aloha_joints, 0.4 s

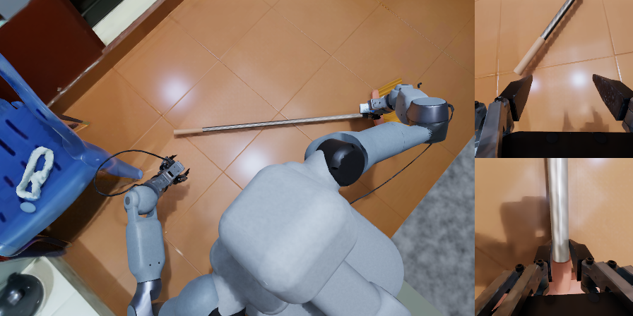R joints -115 33 31 46 6 24 -27, -67 -714 37, 13 -1 -99, 72 -69 10, 21. L joints 46 -51 12 -99 13 15 55, 393 22 209, 13 -61 -78, -96 11 -25, 73. Camera 97 23 1435, 11 -13 -99, -76 -65 0
[0.802, -0.890, 0.217, -1.728, 0.220, 0.259, 0.967, 0.72, -2.003, 0.576, 0.534, 0.807, 0.110, 0.418, -0.475, 0.21]

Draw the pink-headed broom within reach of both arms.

[0.602, -1.135, 0.453, -1.404, 0.407, 0.137, 1.097, 0.63, -1.814, 0.530, 0.421, 0.752, -0.056, 0.491, -0.477, 0.00]
